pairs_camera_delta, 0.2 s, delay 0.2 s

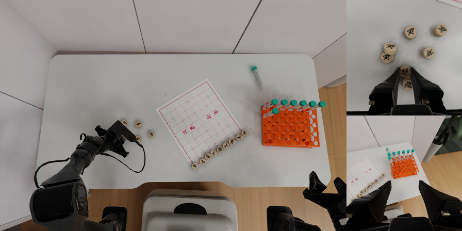R 442 185 642, 16 -56 81, 97 23 -3, 67. L -220 96 925, 22 -3 97, 74 65 -15, 25. Camera 938, 0 -22 -98

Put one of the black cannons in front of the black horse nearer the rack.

R: position x=+0 y=+0 z=+0 rotation rx=+0.1 ry=-0.1 rz=+0.0 grip=+1 | L: position x=+4 y=-8 z=-28 rotation rx=-0.3 ry=+0.3 rz=-0.3 grip=-25
